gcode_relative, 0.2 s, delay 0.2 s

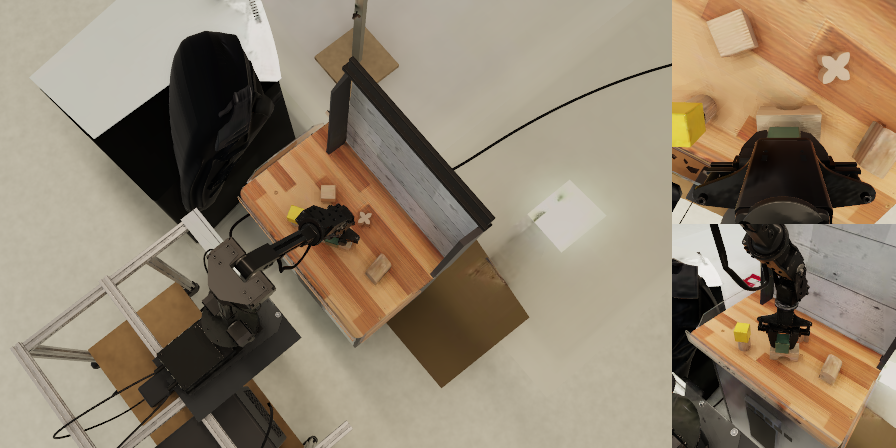R 253 9 54, -1 0 -100, 53 -85 0, 28. Camera 78 -206 1432, 14 17 -98, 77 -64 0

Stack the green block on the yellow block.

G91 G1 X-9.2 Y22.8 Z10.4 A0.0 B0.0 C0.0 S17.2
